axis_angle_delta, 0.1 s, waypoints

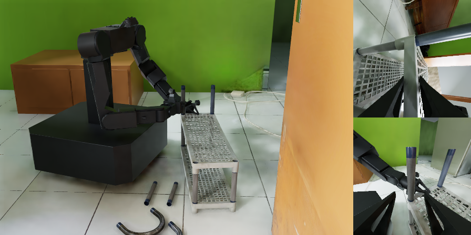R 282 184 339, 8 100 -4, 100 -8 1, 60. L 364 285 242, 86 -44 -25, 11 -31 94, 32. Camera 946 -1666 972, -32 88 -34, 94 34 0

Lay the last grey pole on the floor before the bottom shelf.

right position: 0.2 0.5 -0.2; rotation: -0.70 0.42 -0.57 0.7; gripper: 6.2
left position: -0.3 0.2 -0.6; rotation: 0.26 0.93 -0.28 1.5; gripper: 2.7
